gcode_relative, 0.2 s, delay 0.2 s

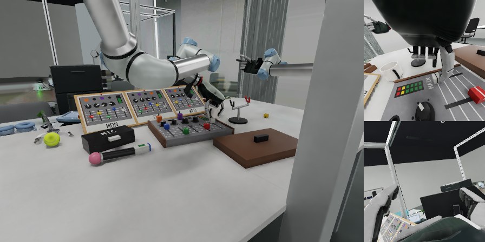R 771 -800 395, 59 71 37, 80 -53 -27, 94, tips 37 78 213, 34 190 206, 11 102 144, -14 105 142, -31 108 141. L 418 -199 87, 0 -1 -100, -20 -98 1, 53, tips -33 86 216, -34 154 215, -14 98 148, 10 103 143, 26 109 141. Camera -361 557 398, 78 -54 -31, -57 -82 0

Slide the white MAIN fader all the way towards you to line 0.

T2 G91 G1 X0.9 Y-0.3 Z-9.9 A0.0 B0.0 C0.0 S51.4
